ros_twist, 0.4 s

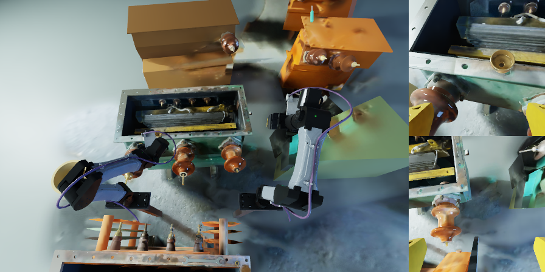R 271 -375 1078, 47 -2 -88, -4 -100 0, 93. L 278 233 847, 73 27 -62, 27 -96 -10, 78. Camera -145 -42 1767, 45 0 -89, 1 -100 1

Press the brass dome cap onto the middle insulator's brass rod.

right_twist: {linear: {x: 0.000, y: 0.000, z: 0.000}, angular: {x: 0.00, y: 0.00, z: 0.00}}
right_gripper: {position: 0.093}
left_twist: {linear: {x: 0.006, y: -0.060, z: -0.094}, angular: {x: 0.06, y: -0.22, z: 0.14}}
left_gripper: {position: 0.077}
